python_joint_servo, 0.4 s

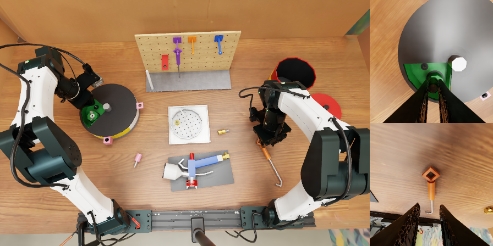R joints 2 106 69 -73 7 -18, 243 -264 64, -34 -13 -93, 35 -94 0, 31. L joints 20 122 104 -69 8 61, 410 371 105, 11 -12 -99, -66 -75 2, 15. Camera 68 26 801, 34 0 -94, -3 -100 -1
right.servo_j([0.028, 1.857, 1.205, -1.273, 0.121, -0.319])
right.gripper.move(0.031)
left.servo_j([0.349, 2.130, 1.823, -1.201, 0.148, 1.065])
left.gripper.move(0.015)

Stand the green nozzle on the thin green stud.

left.servo_j([0.375, 2.186, 1.811, -1.111, 0.152, 1.033])
left.gripper.move(0.000)
